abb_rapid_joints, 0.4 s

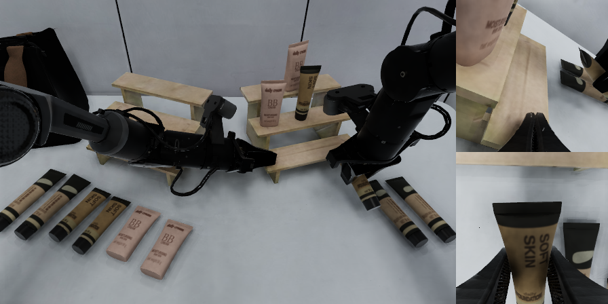R joints 13 111 -67 -5 42 -5, 381 -230 69, 19 3 -98, 32 -95 3, 27. L joints -25 147 -95 74 -52 -70, 434 -95 54, 18 -94 -28, -83 -30 47, 0. Camera 29 -13 439, 74 -2 -68, -1 -100 1
T_ROB_R: MoveAbsJ [13.3,110.9,-67.2,-4.9,42.0,-5.3], vmax, fine, tool0;
T_ROB_R: g_MoveTo 27.5;
T_ROB_L: MoveAbsJ [-25.4,147.0,-94.6,73.8,-52.2,-70.3], vmax, fine, tool0;
T_ROB_L: g_MoveTo 0.0;

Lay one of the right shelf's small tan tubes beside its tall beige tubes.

T_ROB_R: MoveAbsJ [12.2,122.4,-75.4,-4.4,60.4,-5.9], vmax, fine, tool0;
T_ROB_R: g_MoveTo 0.0;
T_ROB_L: MoveAbsJ [-25.5,147.5,-94.3,74.0,-51.0,-70.3], vmax, fine, tool0;
